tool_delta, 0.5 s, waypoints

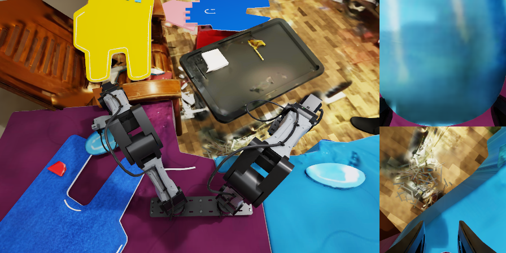R 335 709 343, 17 96 24, 79 2 -61, 34. L -313 769 395, -28 95 -10, -35 0 94, 95. Camera 838, -2 88 48, 100 2 0

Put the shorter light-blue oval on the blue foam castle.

R516547498491505521500 L522492511514506463488
